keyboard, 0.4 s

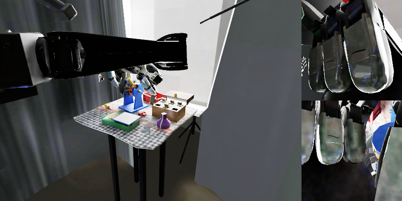R 15 282 835, -20 97 15, -39 6 -92, 14, tips 52 93 64, 58 55 70, 21 78 1, 33 77 -15, 45 76 -30. L -182 286 972, 49 56 -67, 70 21 68, 13, tips 28 -99 67, 31 -62 74, 12 -85 1, 27 -83 -11, 43 -81 -24. Camera 416, 0 37 93, 100 0 0

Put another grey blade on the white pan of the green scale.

R> a43 f16 s39 i5 q15 j28 x14 L> x13
